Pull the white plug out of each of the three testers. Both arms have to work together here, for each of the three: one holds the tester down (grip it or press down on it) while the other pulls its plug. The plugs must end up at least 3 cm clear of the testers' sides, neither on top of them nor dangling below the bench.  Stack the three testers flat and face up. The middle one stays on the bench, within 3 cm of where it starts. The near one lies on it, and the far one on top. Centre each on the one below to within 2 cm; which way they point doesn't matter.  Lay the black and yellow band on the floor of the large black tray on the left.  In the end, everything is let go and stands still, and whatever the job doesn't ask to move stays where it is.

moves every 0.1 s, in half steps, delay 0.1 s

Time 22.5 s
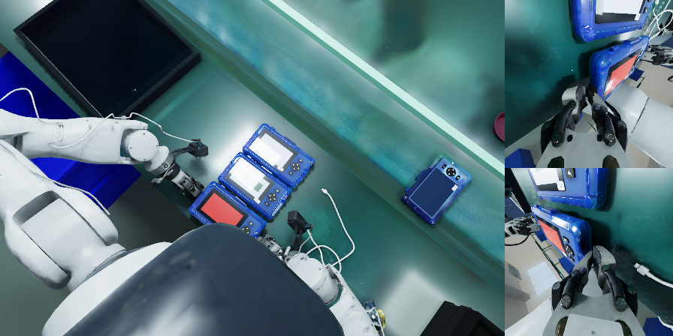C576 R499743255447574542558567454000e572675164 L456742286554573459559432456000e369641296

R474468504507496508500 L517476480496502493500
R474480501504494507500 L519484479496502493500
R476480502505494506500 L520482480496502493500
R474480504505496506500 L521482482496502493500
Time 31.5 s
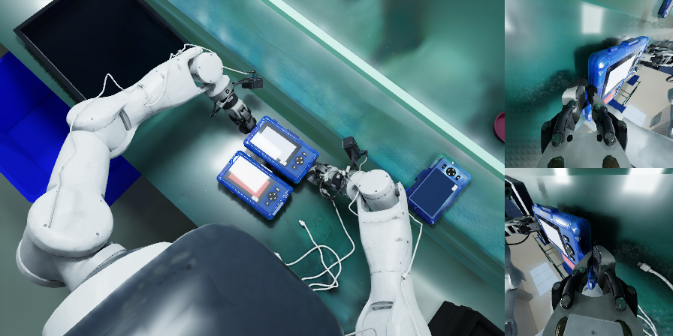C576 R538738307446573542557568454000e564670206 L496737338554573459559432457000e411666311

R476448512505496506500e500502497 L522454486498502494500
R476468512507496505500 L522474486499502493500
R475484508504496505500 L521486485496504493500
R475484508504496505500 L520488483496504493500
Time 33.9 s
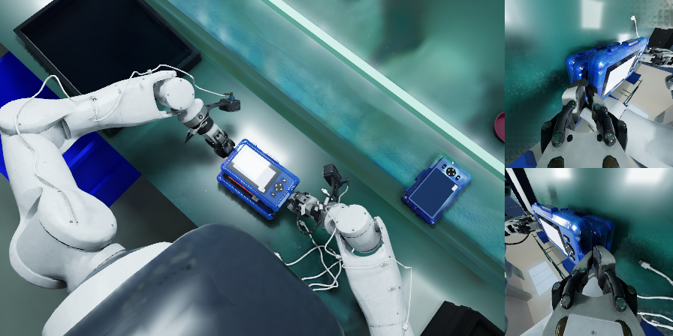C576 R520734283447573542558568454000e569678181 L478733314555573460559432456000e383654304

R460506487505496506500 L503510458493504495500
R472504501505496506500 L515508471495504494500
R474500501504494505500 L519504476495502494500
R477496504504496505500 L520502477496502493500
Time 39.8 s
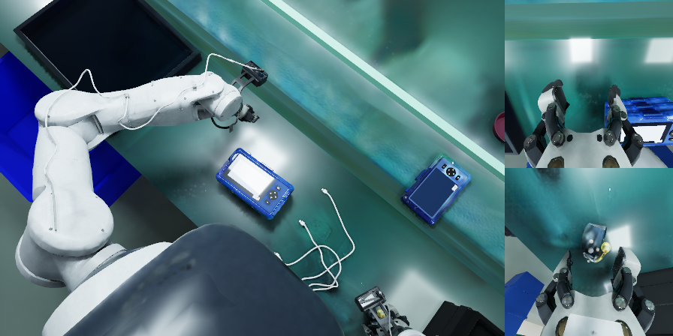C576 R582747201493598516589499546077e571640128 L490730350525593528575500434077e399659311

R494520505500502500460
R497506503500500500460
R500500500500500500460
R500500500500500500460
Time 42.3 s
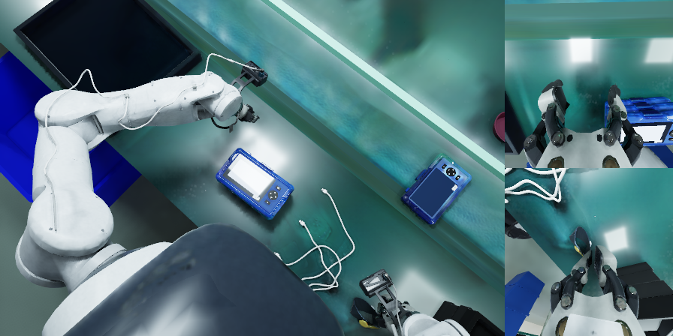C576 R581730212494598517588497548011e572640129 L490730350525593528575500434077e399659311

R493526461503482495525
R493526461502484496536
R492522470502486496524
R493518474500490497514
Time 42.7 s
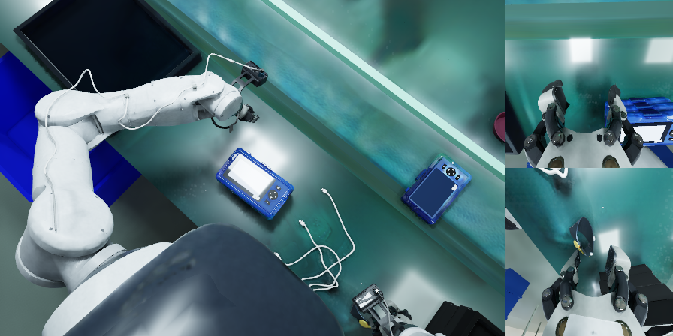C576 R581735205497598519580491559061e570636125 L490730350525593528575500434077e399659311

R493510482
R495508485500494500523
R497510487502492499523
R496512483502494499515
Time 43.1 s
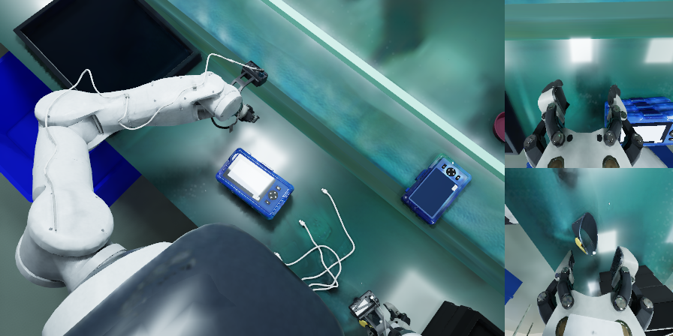C576 R581737203497598520577489563083e569635124 L490730350525593528575500434077e399659311

R494510484502494499500
R494510484502494499500
R495510485500494500500
R496506490
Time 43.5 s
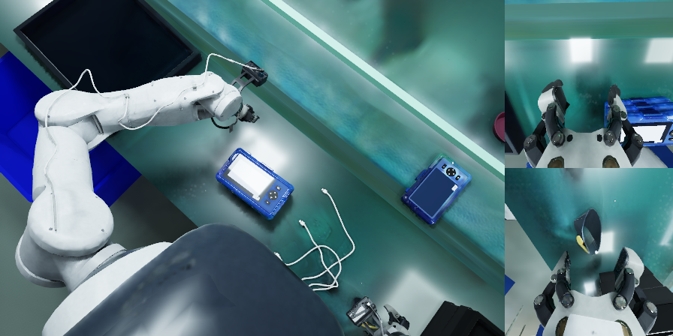C576 R580738201498598521574487566086e568633123 L490730350525593528575500434077e399659311

R498504494
R499502496
R499502496
R499502496
R499502496
R500502497
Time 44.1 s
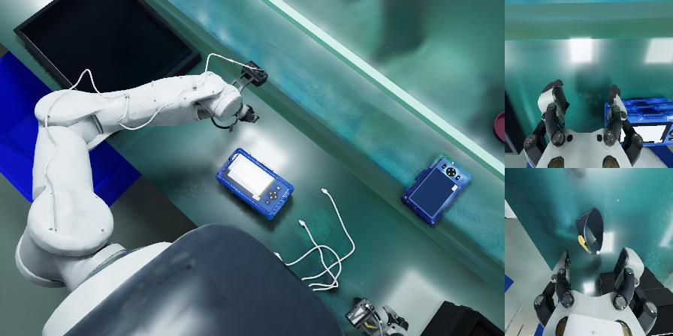C576 R580739200497598521574488567086e568634123 L490730350525593528575500434077e399659311

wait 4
R495520504
R491540508
R487548509
R488548510
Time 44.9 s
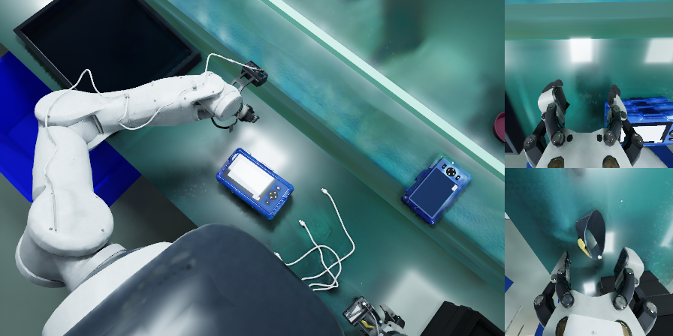C576 R579745201497598521574488567086e569636125 L490730350525593528575500434077e399659311

R492534507
R495520504
R500514503
R498514501
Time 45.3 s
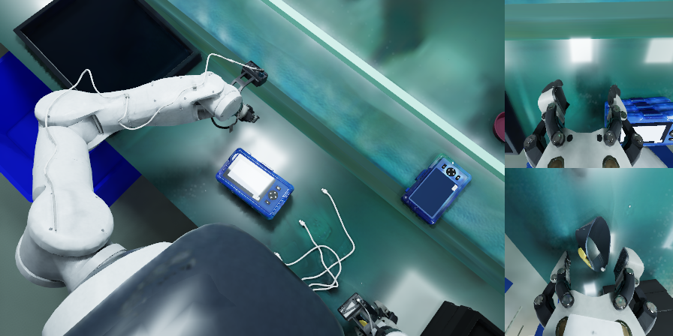C576 R578750202497598521574488567086e571640127 L490730350525593528575500434077e399659311

R498508501500500500460
R498502501500500500460
R500500503502500499460
R501500502502500499460
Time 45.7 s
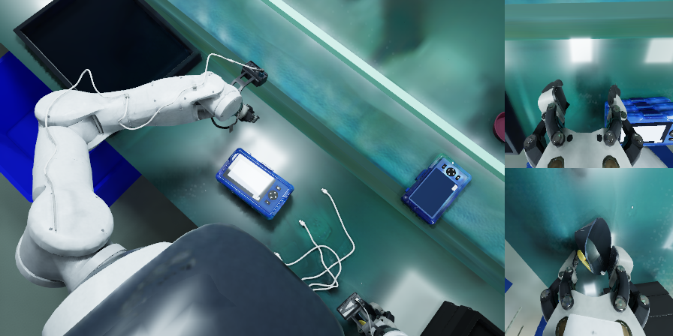C576 R578751202497598521574488567056e571640128 L490730350525593528575500434077e399659311

R498500501500500500460
R497500500500500500460
R500486500
R500472500
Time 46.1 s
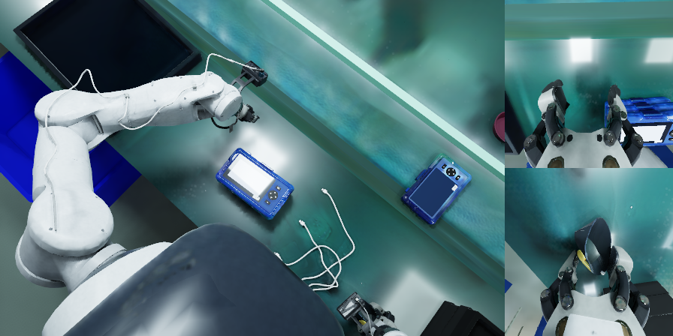C576 R578751202497598521574488567056e571640127 L490730350525593528575500434077e399659311

R502456509
R504446517
R503436534
R504430547
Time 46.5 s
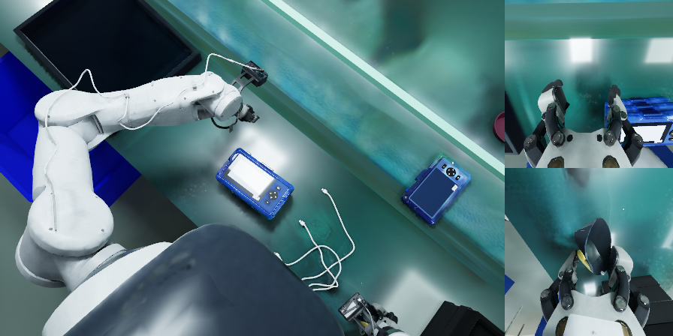C576 R577743203497598520574489567056e570637126 L490730350525593528575500434077e399659311

R502432554
R502436554
R502462536
R503484519
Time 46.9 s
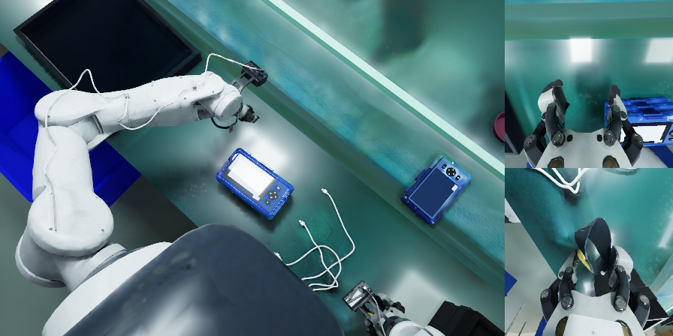C576 R577730212497598521574488567056e571638127 L490730350525593528575500434077e399659311

R503496503
R501496502
R503496503
R501496502
R501498502
hold
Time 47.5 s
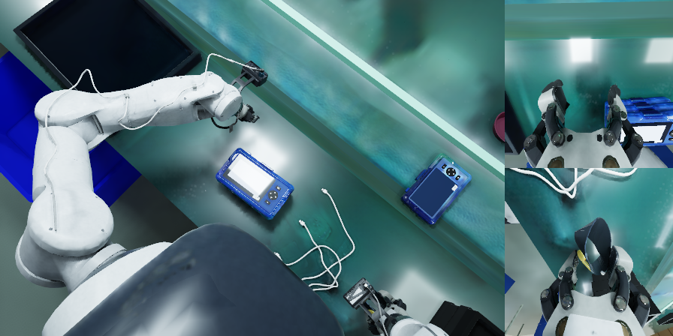C576 R577730213498598521573487567056e572639128 L490730350525593528575500434077e399659311

hold
R493498525500510500490
R485498547500518500490
R475496566501518502490
R474496570501520502490
R476498573501522502490
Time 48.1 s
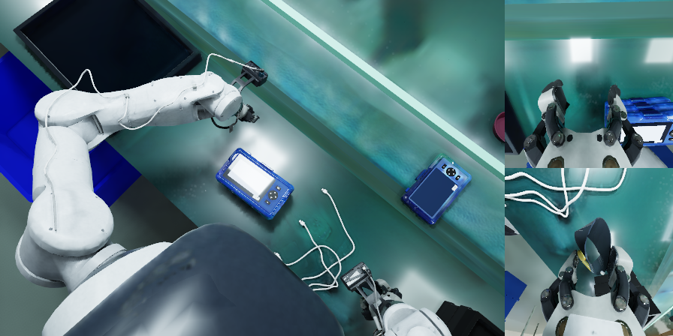C576 R574729223501598521583488555055e575645136 L490730350525593528575500434077e399659311

R476498571500522500490
R476496571500522500490
R473496573503520500490
R476496573503520500490
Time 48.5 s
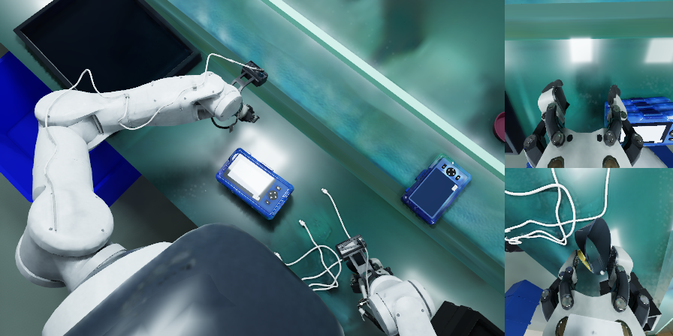C576 R569729237504598521591487540039e579654149 L490730350525593528575500434077e399659311

R476498571500522500462
R476498571500522500479
R475498572501522502493
R500500500500500500500
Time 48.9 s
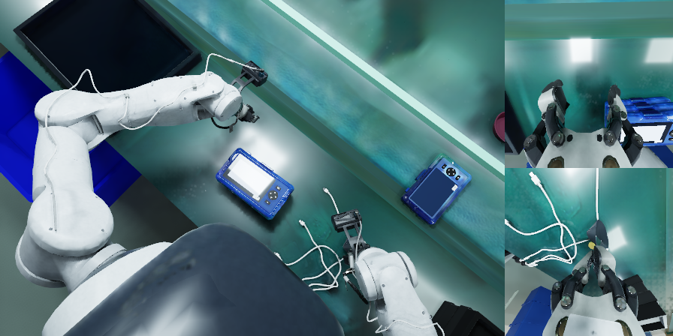C576 R565728249507598520596488526000e580660160 L490730350525593528575500434077e399659311

R500500500500500500500
R503504503497508500500
R489500515
hold
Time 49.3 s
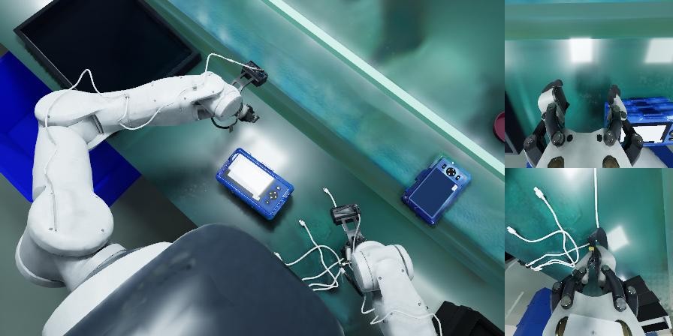C576 R565728251507598520596488524000e580661163 L490730350525593528575500434077e399659311

hold
hold
R514516488498498504514
R529528478498494507513
R538534470497496508525
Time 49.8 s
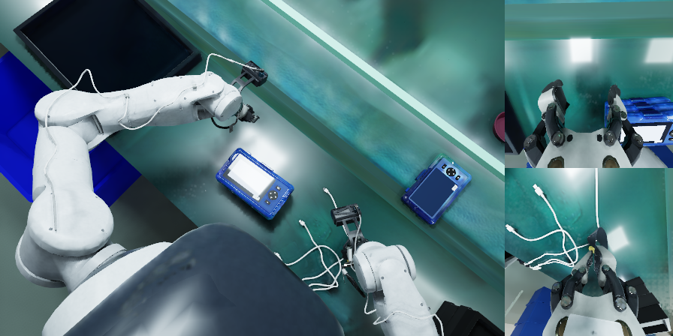C576 R567731249504598519596490527011e580660162 L490730350525593528575500434077e399659311

R533530474497496508517
R527526479498496507510
R518516487e505484490
R514514488498500504515e506484495
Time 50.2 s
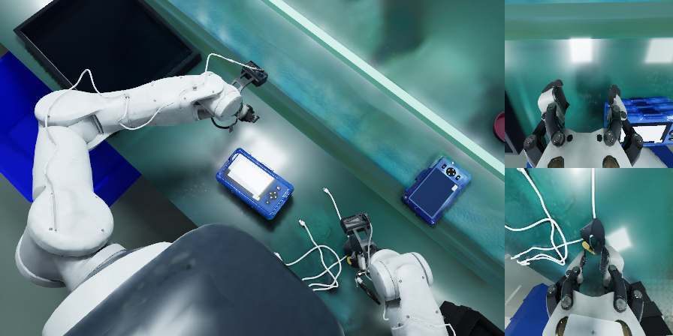C576 R572735246499598518595495530027e580659158 L490730350525593528575500434077e399659311

R515512490498498504515
R516512488500498503509
R511512491
R508512491498500501500
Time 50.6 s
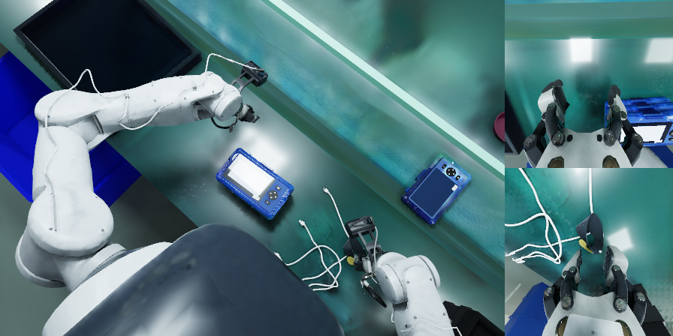C576 R575737244497598518595497531041e580657157 L490730350525593528575500434077e399659311

R508512491497498503500
R509512492
R509510492500500503500
R503506495
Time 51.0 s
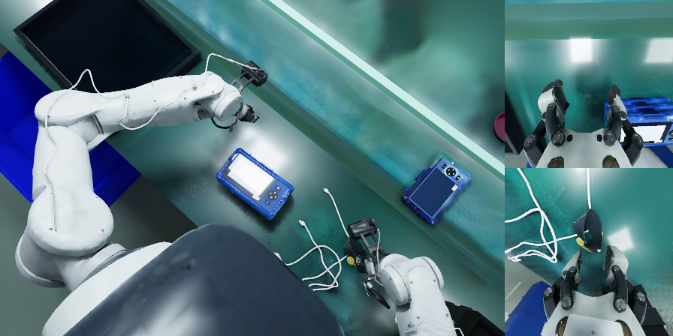C576 R576739243495598517595499532041e580657156 L490730350525593528575500434077e399659311

R502504496
R499504498
R499504498
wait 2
R495510497502500493520
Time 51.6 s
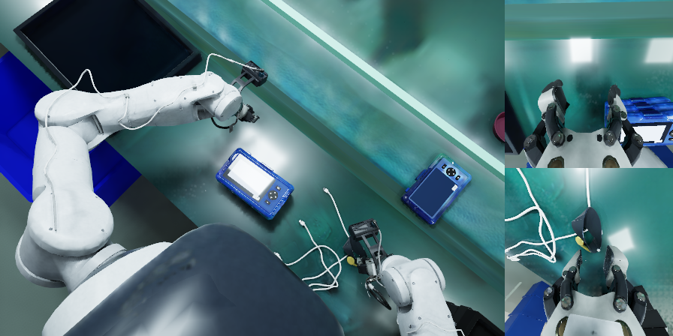C576 R576739242495598517595499532041e580657156 L490730350525593528575500434077e399659311

R489518496504500486520
R481524493504498486528
R482526494504498489517
R487536498500498494510
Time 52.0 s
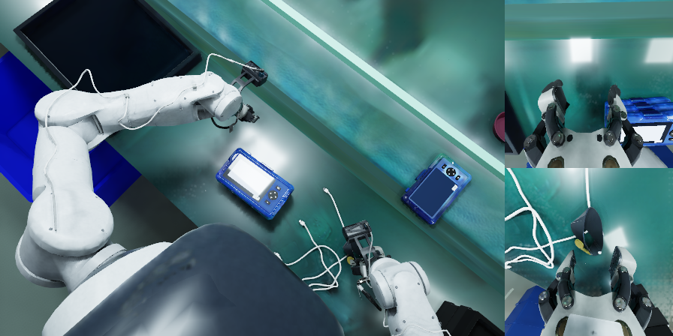C576 R575743242505598520594489531074e579659155 L490730350525593528575500434077e399659311

R489542502
R494534502
R497522500
R498516501
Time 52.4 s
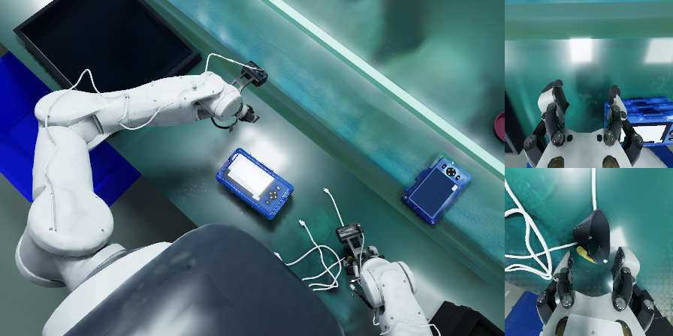C576 R574750242505598519594488532075e579661156 L490730350525593528575500434077e399659311

R498514501
R498508501501500502495
R500504500500500500495
R500502500500500500492
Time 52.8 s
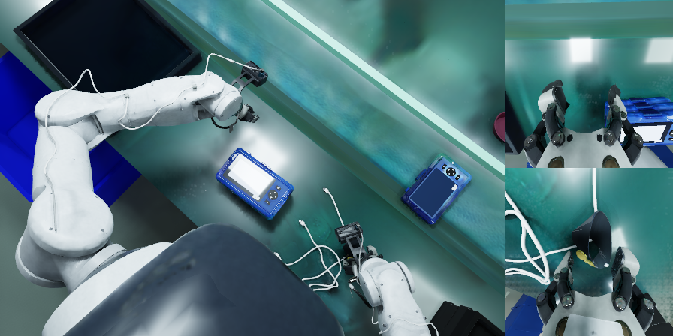C576 R574751242505598520594489532073e578662157 L490730350525593528575500434077e399659311

R500500500500500500492
R499500498500500500492
R500500500500500500492
R498500501500500500492
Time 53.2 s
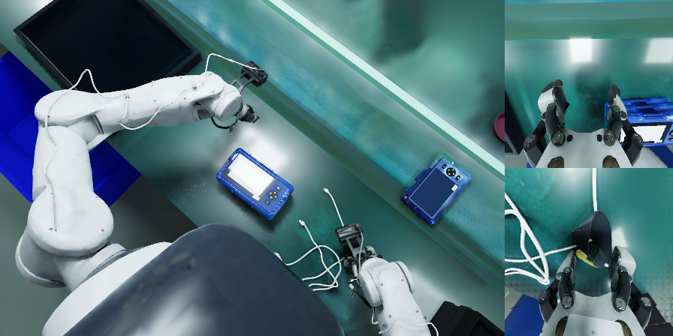C576 R574752242505598520594489532063e578662157 L490730350525593528575500434077e399659311

R498500501500500500492
R500500500500500500495
R500500500500500500495
R500488500500500500506
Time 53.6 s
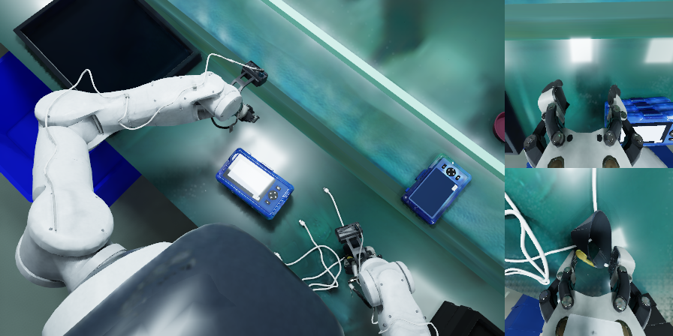C576 R574752242505598520594489532062e578661157 L490730350525593528575500434077e399659311

R500476500
R502464506
R506458510
R510460521
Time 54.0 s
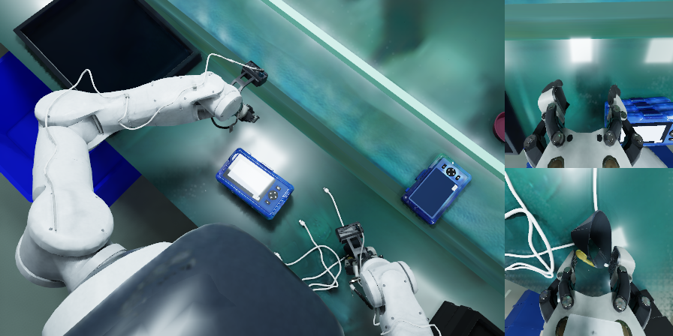C576 R573746242505598519594489532062e579660157 L490730350525593528575500434077e399659311

R514462528
R510476521
R506490510
R504498502
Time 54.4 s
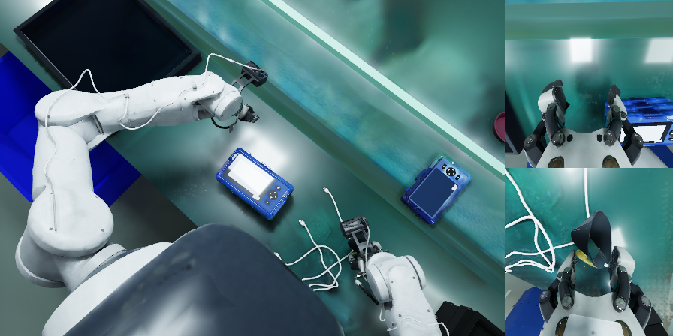C576 R575742245505598520594489532062e580660159 L490730350525593528575500434077e399659311

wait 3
R491498523502510499500
R480498544500520500500
R467498560501522502500
R470498563500526500500
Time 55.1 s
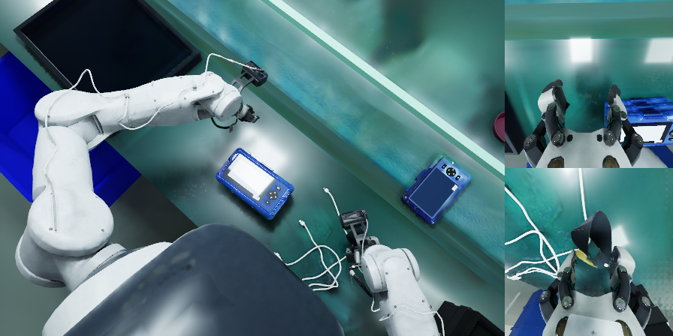C576 R572742252508598519597489521062e579662165 L490730350525593528575500434077e399659311

R468498564500526500500
R467498566503524500500
R468498564503526500500
R469500562500526500500e486504576
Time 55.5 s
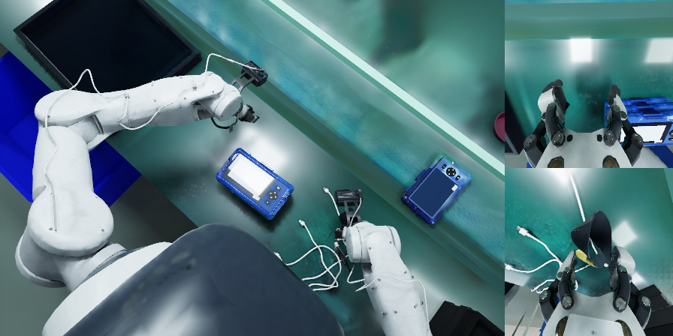C576 R566742263511598518599489503062e577667177 L490730350525593528575500434077e399659311

R468498564500526500500e486498578
R470500563499526498500
R466500561500528500500
R464502560500528500500
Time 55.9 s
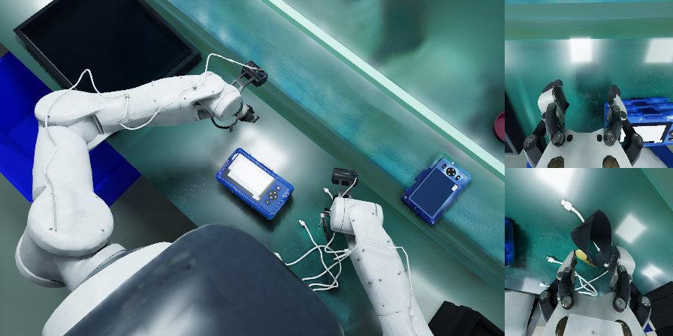C576 R559741277514598515597489480062e572668194 L490730350525593528575500434077e399659311

R463502558500526500500
R462500560500524500500e466488571
R460500558500520500500e465484570
R466500558500518497500
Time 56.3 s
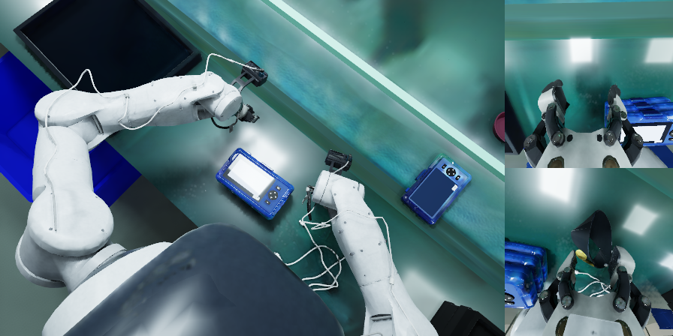C576 R551742288516598512592489463062e564668207 L490730350525593528575500434077e399659311

R461502555500518497500
R456504554502518499500
R456504554500518500500
R455504552500520500500
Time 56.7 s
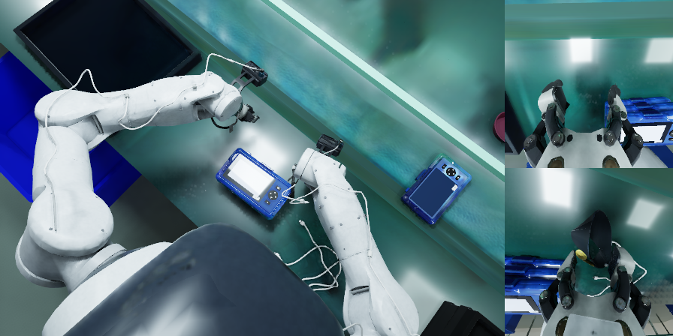C576 R543742299518598509586488451062e553667220 L490730350525593528575500434077e399659311

R452504552500520500500
R452506552500520500500
R457518545500518500500
R460530540500514500500
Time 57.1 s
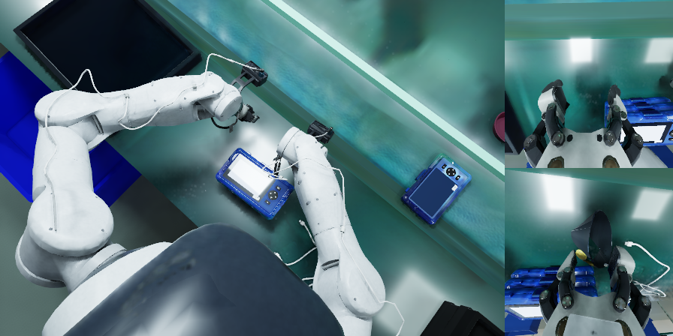C576 R535743309520598507580488441062e540666229 L490730350525593528575500434077e399659311

R474536519498508501500
R487532503
R500526497
R499520498
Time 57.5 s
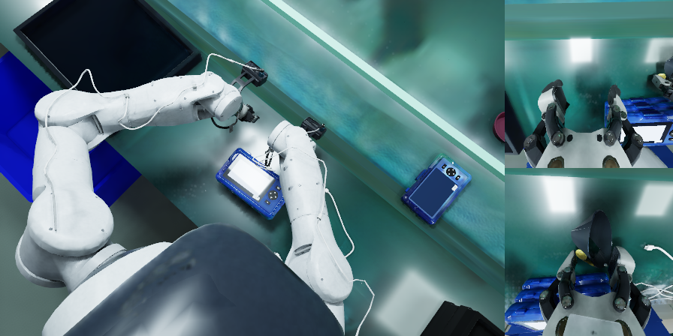C576 R531750312520598506577488437062e526664234 L490730350525593528575500434077e399659311

R497510500500500500521
R499504498500500500521
R500484500500500500514
R502468499
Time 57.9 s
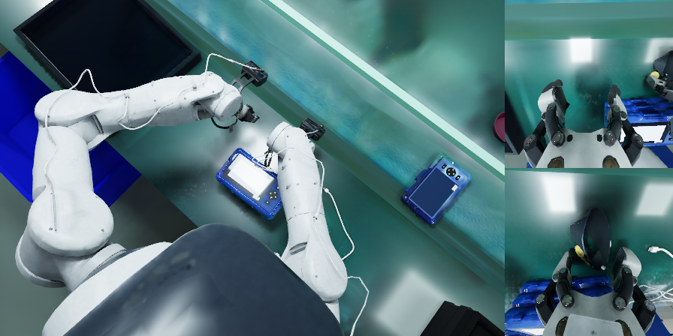C576 R531751312519598506577489437080e525664234 L490730350525593528575500434077e399659311

R510446496503498497500 L516502488497496500500
R518434490506496498500 L531504478496490498500
R518444490506494498500 L533504477497492500500
R529454478507490496500 L539506472497490500500
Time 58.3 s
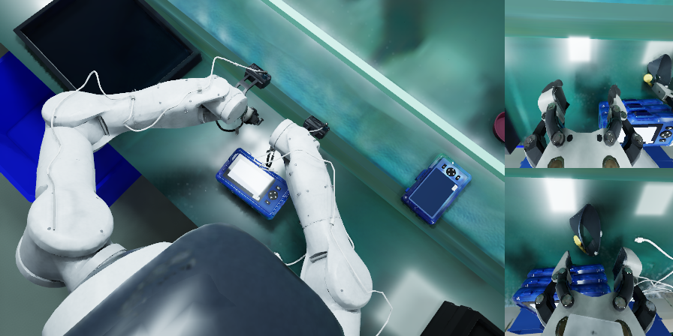C576 R532740311519598507577490437081e537665230 L493731348524593527578498437077e403661312

R537458466510486496500 L551506467496486498500
R541464456511488501500 L561508458493486498500
R539464456511488501500 L560506459493484498500
R537464457511488498500 L560506459493484498500e558536484
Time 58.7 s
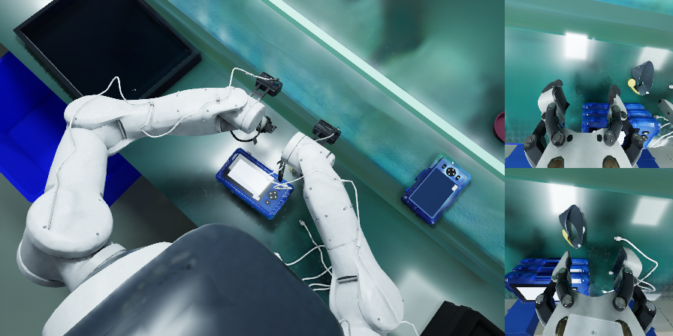C576 R539732304520597515582492443081e552668220 L503732341522594526584496446077e412665311

R540464458511486498500 L558508460493484498500e557536480
R540464458511486498500 L557510456492484497500
R541464456511488498500e560482435 L556512457493484498500
R540464458511488498500e556478436 L557512453490482498500
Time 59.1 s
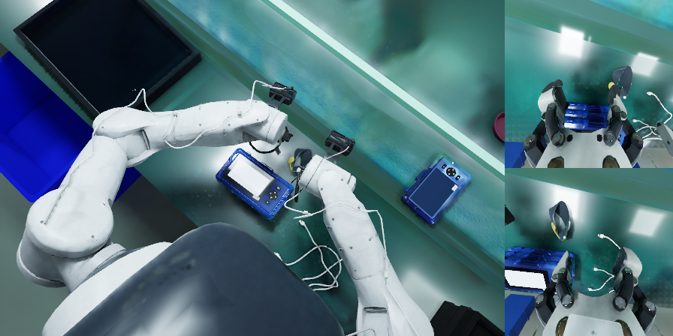C576 R548724294518595526587496452081e566667206 L516733333520594526590493457077e426675304

R546464458512488495500 L556518446486480496500
R541464456510488496500 L555518450492488497500
R538464459511488498500 L552520450494496500500
R523478475507494499500 L531514468
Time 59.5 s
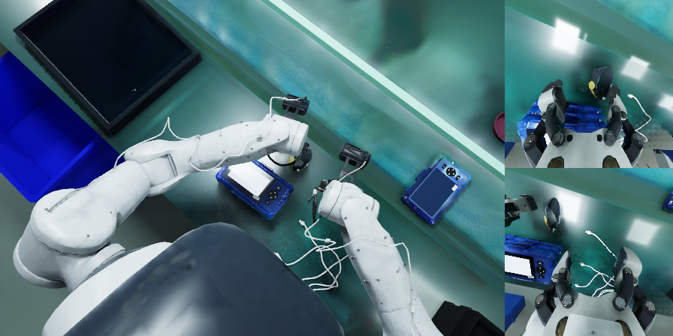C576 R555717287518592534591497459081e574664195 L526736325519595523593490465077e437684293

R522482476506496500500 L526512475
R520480475507492499500e522480458 L526512478
R527478474509494498500e523476453 L530512471
R517486483503496497500 L517510483
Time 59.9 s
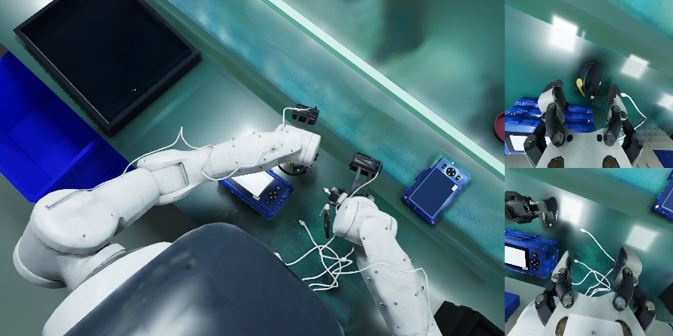C576 R560713282516591539593499463081e578663185 L532738319519596523593490465077e444686288

R512490487502496499500 L505506493
R511490488504496499500 Le504512478
R514490488504498499500 Le506512474
R508492488503496500500 L499504493
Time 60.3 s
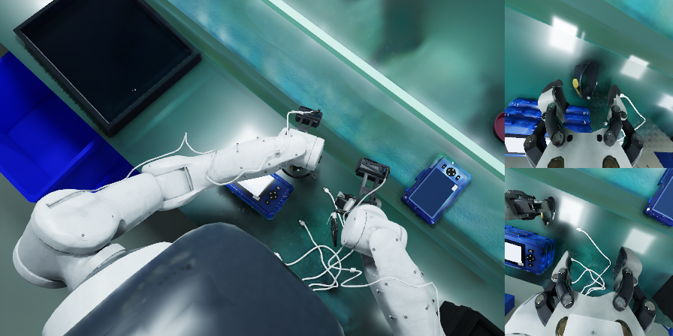C576 R563711279516589542594499465081e580660180 L534738318519595523593490465077e446687285

R508492491 L497504497
R511492491e508484485
R508492491502498499500e508484485 Le506510476
R511492491503496497500 Le508512472
